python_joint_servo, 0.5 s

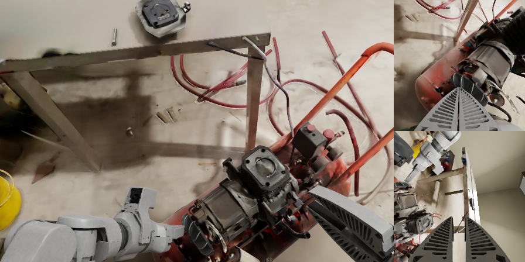R joints 41 -64 -130 -132 -3 -20 -18, 540 42 865, 63 73 -29, 33 9 94, 26. L joints 30 46 26 -74 -71 60 2, 530 301 531, 33 -30 -90, 0 -95 32, 0. Camera 363 142 1353, 47 19 -86, 21 -97 -10
right.servo_j([0.712, -1.122, -2.260, -2.297, -0.059, -0.342, -0.320])
right.gripper.move(0.026)
left.servo_j([0.516, 0.808, 0.460, -1.286, -1.241, 1.048, 0.031])
left.gripper.move(0.000)

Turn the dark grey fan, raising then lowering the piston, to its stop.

right.gripper.move(0.028)
left.servo_j([0.462, 0.789, 0.518, -1.188, -1.174, 1.001, -0.058])
